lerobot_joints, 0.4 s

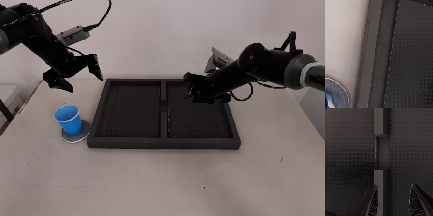R joints 18 111 -85 28 38 7, 450 -76 124, 41 48 -77, 1 -85 -52, 29. L joints -1 112 -99 -17 59 -10, 479 229 152, 36 -23 -91, 18 -93 30, 93. Camera 10 11 512, 71 0 -70, 0 -100 1
{"right_j1.pos": 18.0, "right_j2.pos": 110.7, "right_j3.pos": -84.9, "right_j4.pos": 28.3, "right_j5.pos": 38.1, "right_j6.pos": 6.9, "right_grip.pos": 31, "left_j1.pos": -1.0, "left_j2.pos": 112.0, "left_j3.pos": -99.2, "left_j4.pos": -16.7, "left_j5.pos": 59.4, "left_j6.pos": -9.7, "left_grip.pos": 99}

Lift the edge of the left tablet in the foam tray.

{"right_j1.pos": 24.1, "right_j2.pos": 121.3, "right_j3.pos": -97.4, "right_j4.pos": 20.4, "right_j5.pos": 34.7, "right_j6.pos": 16.1, "right_grip.pos": 30, "left_j1.pos": -2.7, "left_j2.pos": 121.6, "left_j3.pos": -112.5, "left_j4.pos": -26.3, "left_j5.pos": 66.7, "left_j6.pos": -14.8, "left_grip.pos": 100}
